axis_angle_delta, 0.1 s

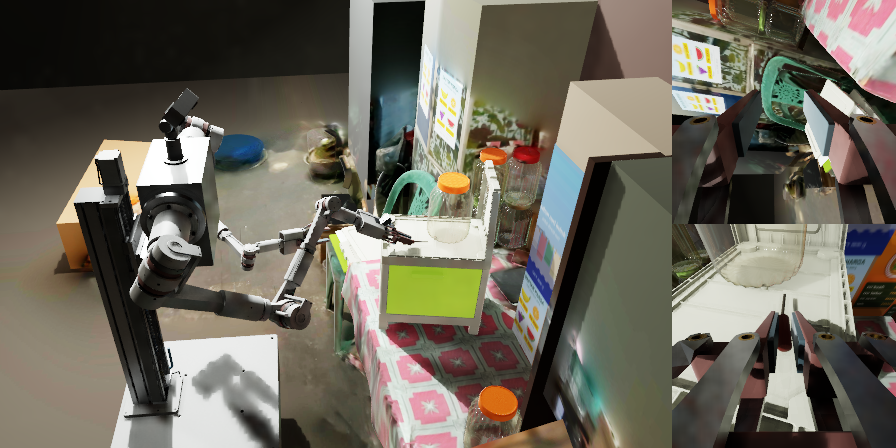R 733 46 343, 87 6 -49, 7 -100 -1, 11. L 491 358 158, 89 43 -16, -5 -26 -97, 38. Base. Head -11 43. Camera 357 -1480 1467, 8 82 -56, 100 -9 0

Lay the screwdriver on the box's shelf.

right position: 0.0 0.0 0.0; rotation: -0.47 0.46 -0.75 0.1; gripper: 2.4
left position: 0.0 0.0 0.0; rotation: -0.89 -0.45 -0.11 0.2; gripper: 3.7
base: 0.0 0.0 0.0
